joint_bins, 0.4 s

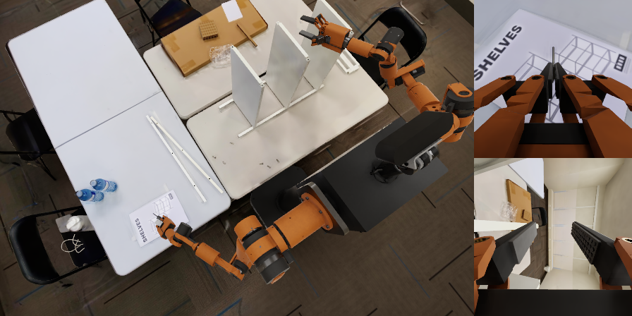R joints 146 -57 -109 -119 35 81 -61, 602 -258 607, 93 26 -26, 27 0 96, 54. L joints -71 -77 63 -85 -24 36 6, 344 754 30, 56 26 -79, 42 -91 0, 3. Camera 106 378 1400, 21 -13 -97, -54 -84 0

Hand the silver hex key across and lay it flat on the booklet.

128 128 128 128 128 128 128 196 127 128 129 131 128 126 129 0
